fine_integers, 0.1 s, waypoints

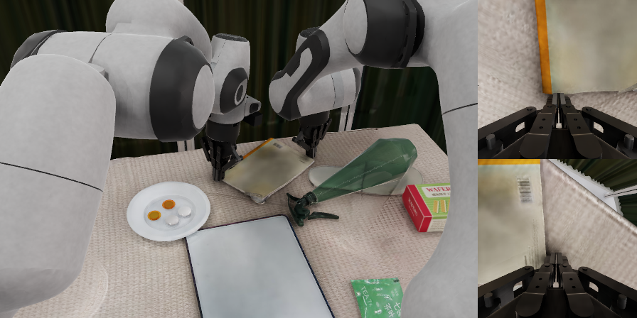R 678 -288 21, 6 -9 -99, 53 -84 11, 1. L 631 -42 24, -9 12 -99, -84 -54 1, 1. Camera -184 72 726, 77 -15 -62, -20 -98 0
67850,-28845,2057,29168,8497,518,132,63135,-4203,2430,-26958,14713,2154,132

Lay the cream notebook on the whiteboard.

65598,-26032,2265,30016,5900,257,73,66719,-1974,2322,-25247,16990,2070,7
